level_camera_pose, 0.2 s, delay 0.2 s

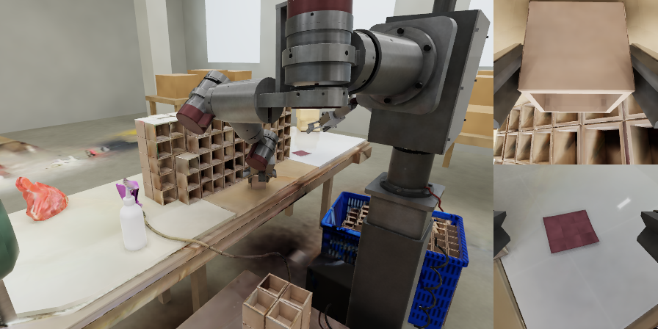R 350 355 1432, -27 58 77, 95 0 33, 82. L 47 473 1084, -5 70 71, -100 0 -7, 58. Camera 507, 0 35 94, 100 0 0
R588589608473558577595500533082 L512618521495570571400500493058

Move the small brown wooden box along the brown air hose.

R582589602469561573591498541082 L512618521495570571400500493082
